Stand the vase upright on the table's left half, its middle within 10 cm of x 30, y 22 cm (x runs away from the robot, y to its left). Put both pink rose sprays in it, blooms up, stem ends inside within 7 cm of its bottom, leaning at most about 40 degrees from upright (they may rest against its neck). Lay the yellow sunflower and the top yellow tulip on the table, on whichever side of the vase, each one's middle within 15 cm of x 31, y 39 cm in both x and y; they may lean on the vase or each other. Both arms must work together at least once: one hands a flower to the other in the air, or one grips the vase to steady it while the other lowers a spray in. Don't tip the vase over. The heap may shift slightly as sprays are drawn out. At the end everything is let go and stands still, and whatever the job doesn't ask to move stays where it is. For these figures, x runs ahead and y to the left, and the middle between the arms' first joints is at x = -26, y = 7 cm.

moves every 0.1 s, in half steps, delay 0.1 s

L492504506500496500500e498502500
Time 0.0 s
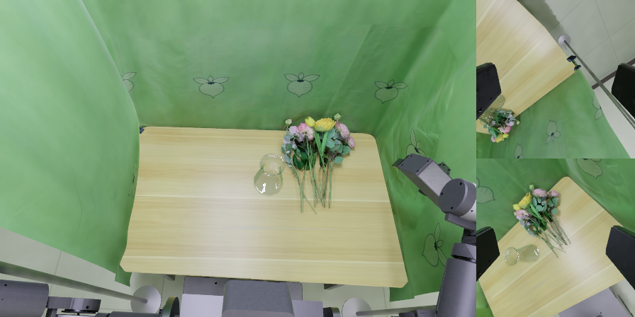C564 R612694336502582557573537443086e583640232 L398694336502595532427480565086e370653259

R496502500 L469514522504488496500e488508499
R496502500 L440530539506476492500e476518497
L411548553508466492500e468526500
L391568558507460490500e462532500
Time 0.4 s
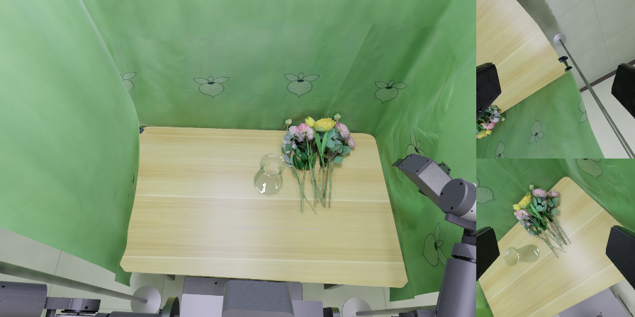C564 R612694336502582557573537443086e583640232 L389698342501594535418481554086e367656259

L379590556505456490500e458540502
L372612551503456490500e456548504
L378634540504460492500e454554506
L393648529502464492500e454558508
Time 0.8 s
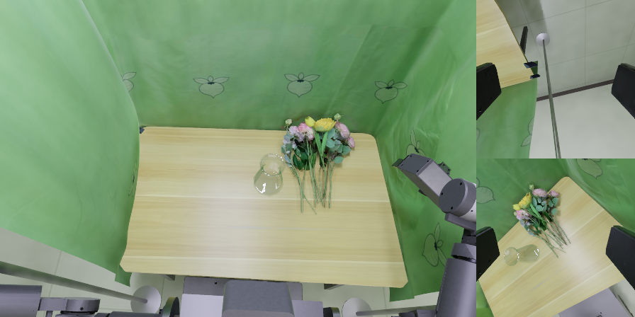C564 R612694336502582557573537443086e583640232 L362719354496592538403486522086e359665260

L413656520500470492500e461560514
L438658511498476494500e465560516
L462652504498482496500e471558520
L482636501498490496500e477552517
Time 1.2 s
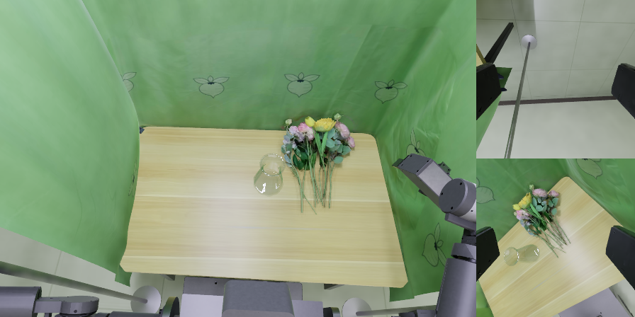C564 R612694336502582557573537443086e583640232 L344753357492593536400492499086e351677262

L498612500498494496500e483544517
L508584500498496496500e489534515
L508546500e494520508
L504516502e498508502
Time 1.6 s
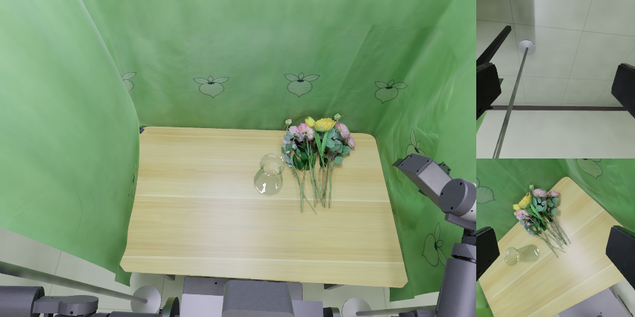C564 R612694336502582557573537443086e583640232 L343774357493594534400494494086e347685265

L502504502
hold
hold
hold
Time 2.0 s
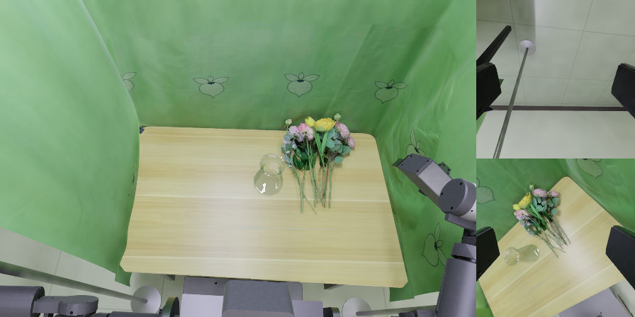C564 R612694336502582557573537443086e583640232 L343775357493594534400494494086e347686266

hold
L500510500e500504502
L496534500498506504500e498514508
L490568501496510508500e497528518
L486604493497512510500e495540524
L487632481495518512500e493554524
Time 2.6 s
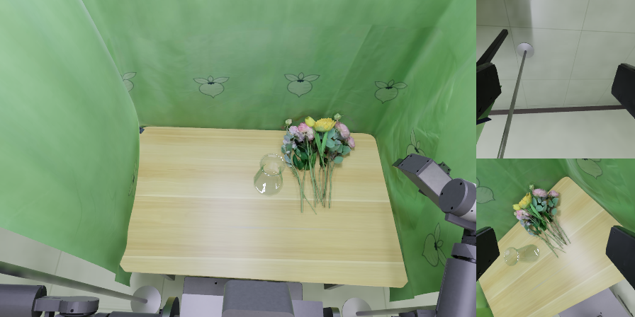C564 R612694336502582557573537443086e583640232 L342786358490594534401490500086e346690268

L490654468493524512500e493568524
L497674446493528512500e495578518
L510680429493532510500e497582510
L518690391490536507500e498594494
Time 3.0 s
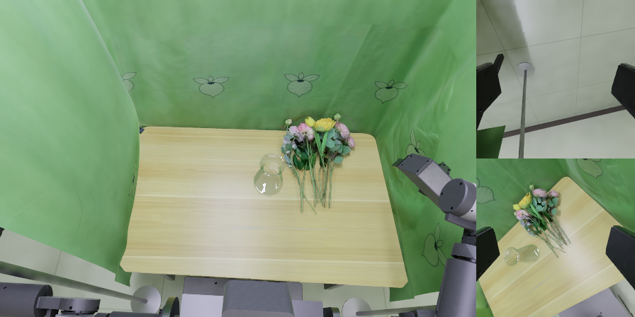C564 R612694336502582557573537443086e583640232 L340821349487594531404481519086e345705272

L535688360490538503500e499594478
L547678327488538499500e500592466
L565654312492538492500e502584452
L576630294491536488500e503576440
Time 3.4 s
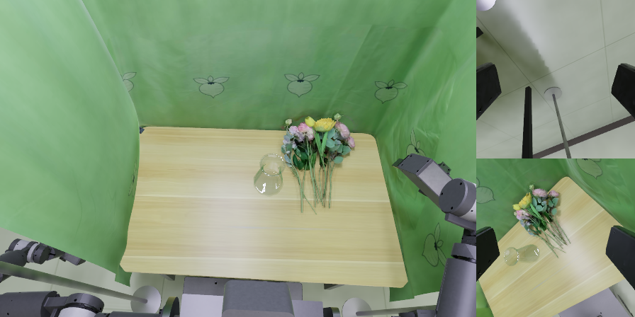C564 R612694336502582557573537443086e583640232 L348859319495596528414481547086e345724267

L583600283491534484500e506564430
L589570281493530480500e506550428
L591542289495524480500e508538425
L586518303495520480500e508526427
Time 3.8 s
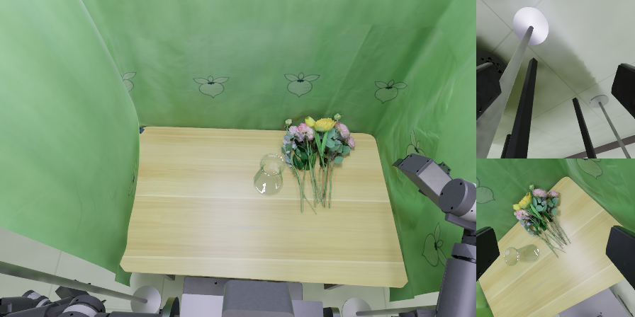C564 R612694336502582557573537443086e583640232 L366879273513597523427494568086e346737253

L578498332495514480500e509516435
L565488364495510482500e507508448
L547484401497508488500e506504460
L527488445500504494500e503500478
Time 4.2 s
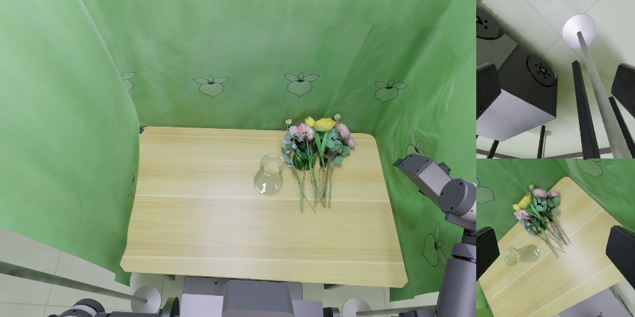C564 R612694336502582557573537443086e583640232 L382879239528595517435506576086e347741240

L511496479e502502492
hold
hold
hold
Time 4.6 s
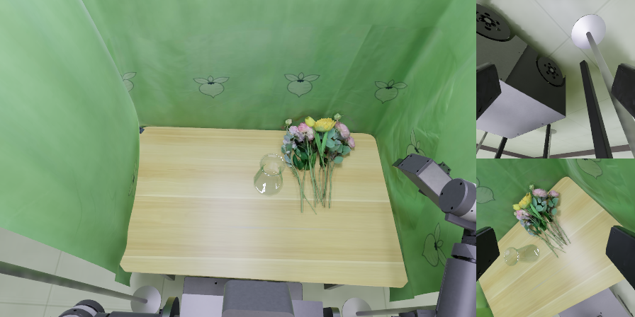C564 R612694336502582557573537443086e583640232 L384878234530594516436507576086e348741237

hold
L516498501500496496500e502502500
L564490501499484484500e506510492
L624474504496468470500e511518479
L673454511494454456500e518524469
L708428525493444444500e524532461
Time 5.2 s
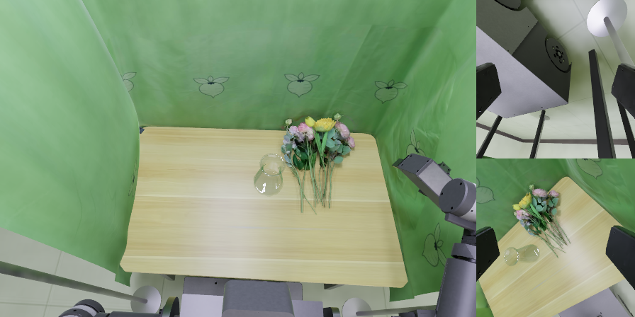C564 R612694336502582557573537443086e583640232 L403874235541589521425520563086e350744234

L729398546491436434500e532538454
L728366570484428427500e538540454
L711338593482426421500e544542454
L682316611480428415500e550542455
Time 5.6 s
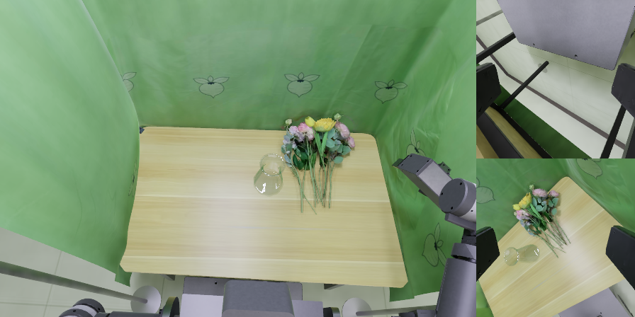C564 R612694336502582557573537443086e583640232 L453849247565562543426565518086e357752225

L642302623480432413500e552540459
L597304625480436415500e554538463
L556316619480442419500e553534469
L525338607484452427500e549530475
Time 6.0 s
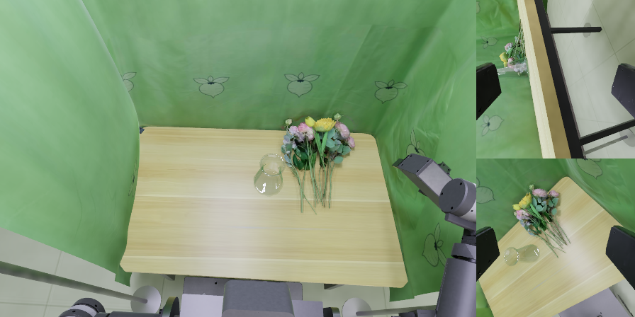C564 R612694336502582557573537443086e583640232 L481807273566527571484596478086e368760217

L502370586489462436500e541524480
L491406561492472454500e531516486
L492448534495484474500e518510493
L497482512497494490500e506504498
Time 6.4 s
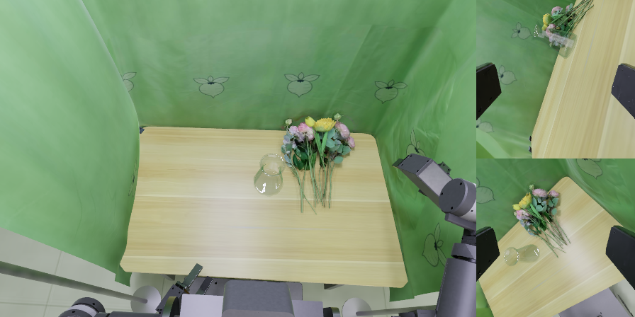C564 R612694336502582557573537443086e583640232 L482781290552508585531591472086e376765213

L500496502
hold
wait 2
R496502500e500500500
R486512503498502508500e500500506
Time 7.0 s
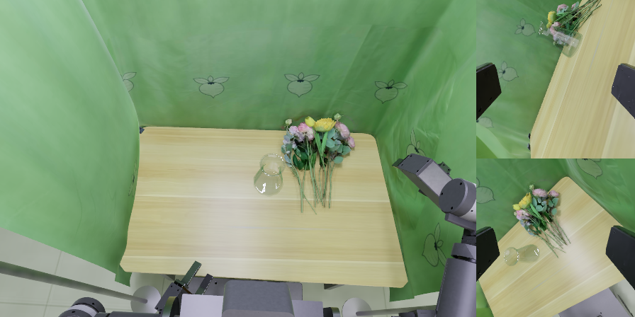C564 R612694336502582557573537443086e583640232 L482780291551508586534590472086e377766212

R472524505495504516500e501498512
R458534506493508522500e503498518
R444544507491510528500e501498520
R430550508488512535500e503498528
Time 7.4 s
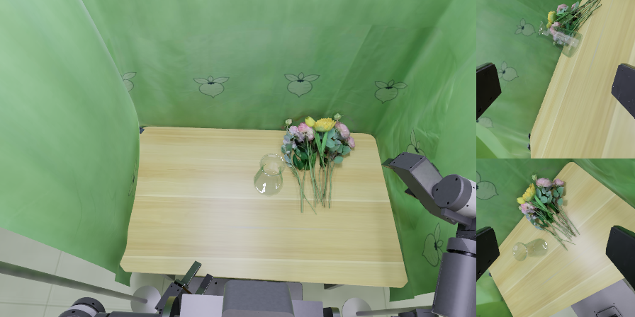C564 R605699337493584554565545439086e583640235 L482780291551508586534590472086e377766212

R420556506482516541500e504498534
R410560503478520545500e504498538
R402560499474524549500e504500538
R394558495471526554500e504502544
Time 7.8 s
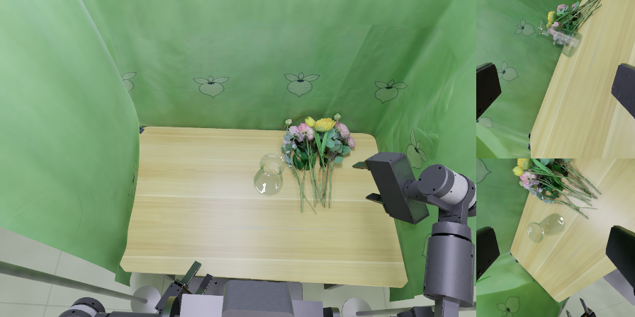C564 R586712339472585545539553425086e584640242 L482780291551508586534590472086e377766212

R387554492467528556500e504504546
R383548490461532558500e505506550
R383540488455536560500e507508552
R385532488449540561500e507510554
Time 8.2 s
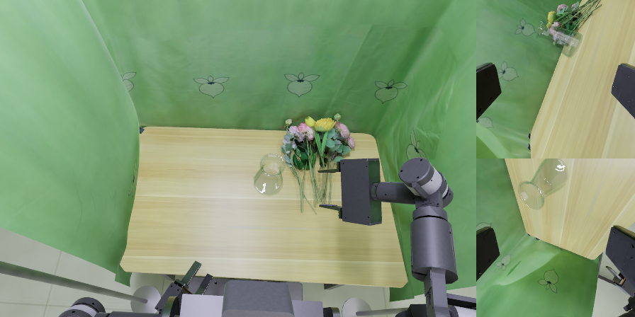C564 R561723337445577532497537407086e585641253 L482780291551508586534590472086e377766212

R389524490443542563500e507514556
R395516491439542563500e507516560
R404508497435542561500e507520558
R412502506431544560500e507522558
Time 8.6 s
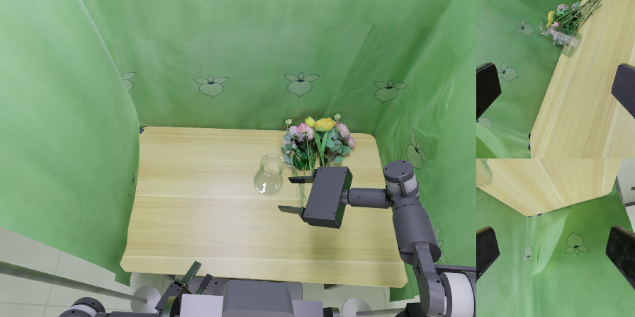C564 R537728335421556525460483410086e586644265 L482780291551508586534590472086e377766212

R425500514427546560500e507524556
R437500521425546560500e507528556
R451500531425544558500e507532556
R466504536425544558500e507534554
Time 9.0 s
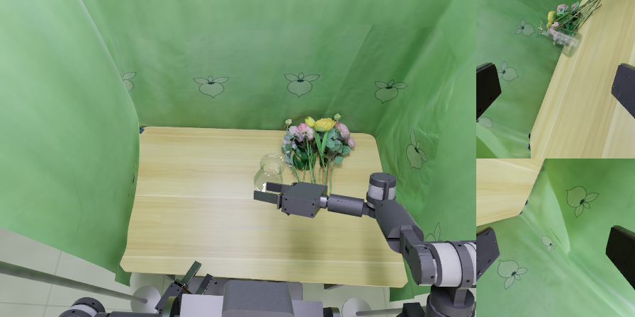C564 R522728339410531530458422454086e588649277 L482780291551508586534590472086e377766212

R480512541423546558500e507536552
R494520546425544556500e507538550
R506530548427542554500e506540548
R516540547429542554500e506540544
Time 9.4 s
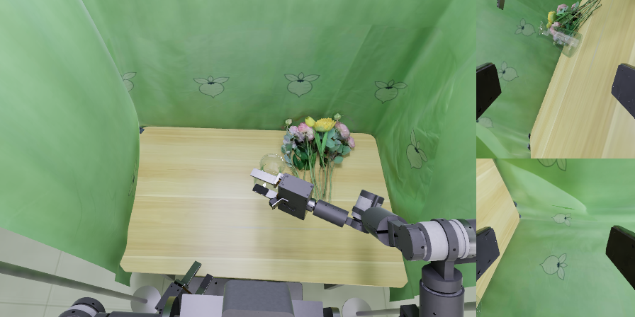C564 R518731348414514549495402518086e589657288 L482780291551508586534590472086e377766212

R524548543433544552500e506540540
R532556538436542547500e506540536
R538562532440540545500e506540534
R541566526444540543500e506538530
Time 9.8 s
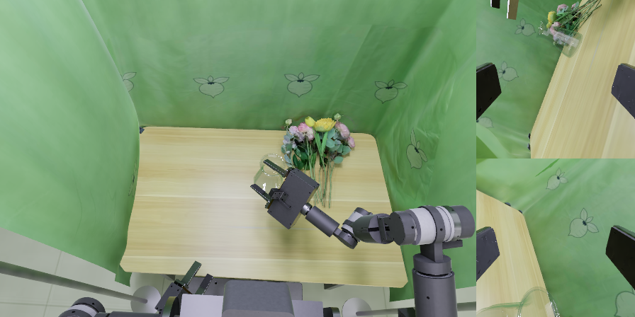C564 R524742357428513568542430557086e590666297 L482780291551508586534590472086e377766212

R543568518450540539500e505538528
R545570512456538534500e505536524
R542566506460534532500e503534520
R540560500465530526500e503528518
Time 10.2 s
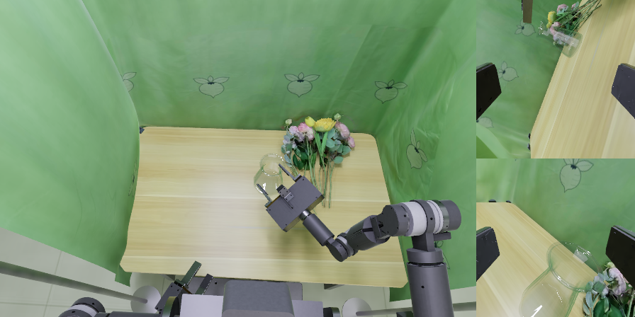C564 R533756360446522581575470559086e591674302 L482780291551508586534590472086e377766212

R536556496471528522500e503526514
R532548494477524519500e503524512
R524536493481518515500e503518510
R518526493486514509500e502510506
